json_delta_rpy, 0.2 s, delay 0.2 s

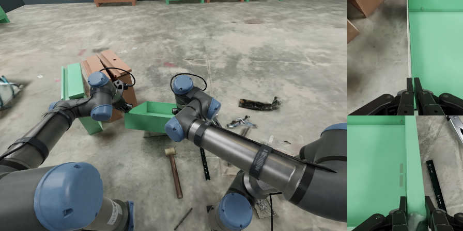R 440 -160 274, 29 -12 -95, -25 -97 4, 26. L 531 176 264, 32 -12 -94, -24 -97 4, 4. Camera -121 -63 912, 68 -4 -74, -7 -100 -1

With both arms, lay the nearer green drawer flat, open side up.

{"right": {"position": {"x": -1.3, "y": -0.5, "z": -11.6}, "rotation": {"roll": -0.5, "pitch": -1.7, "yaw": 0.2}, "grip": 0.00}, "left": {"position": {"x": -1.2, "y": -0.4, "z": -11.7}, "rotation": {"roll": -0.2, "pitch": -1.4, "yaw": 0.0}, "grip": 0.00}}
